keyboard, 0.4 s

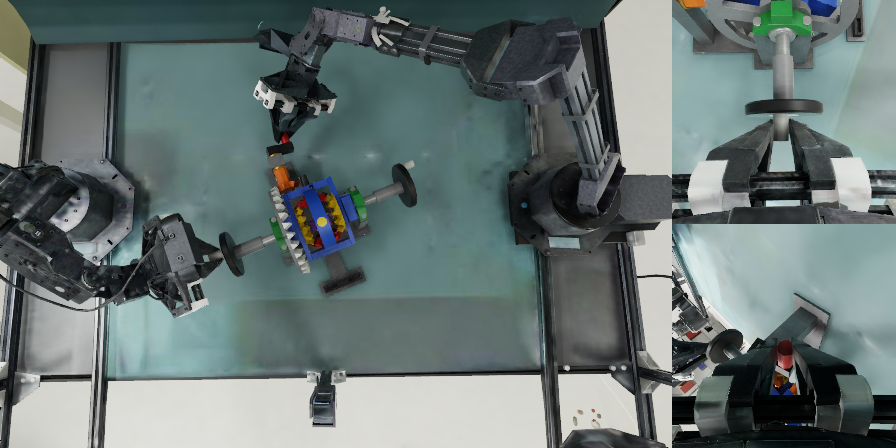R -88 713 287, -40 66 -64, 69 67 25, 13. L -194 677 55, 53 81 24, 39 1 -92, 12. Camera 797, 2 99 16, 100 -2 0

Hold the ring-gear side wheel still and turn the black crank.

R> a6 r8 s2 x4 L> x3
